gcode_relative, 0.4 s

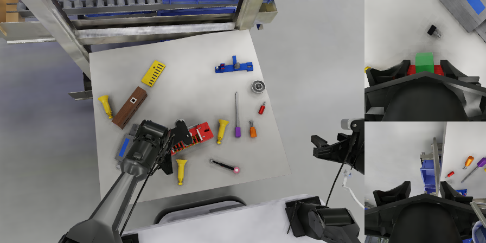R 208 -325 147, 55 -6 -83, 11 99 0, 58. L 278 123 32, 0 0 -100, 98 22 0, 50. Camera 161 84 750, 27 -6 -96, -19 -98 1

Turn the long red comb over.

T1 G91 G1 X0.0 Y0.0 Z0.0 A0.0 B0.0 C0.0 S57.7
T2 G91 G1 X-1.3 Y0.4 Z-8.1 A0.6 B0.3 C-0.5 S7.3
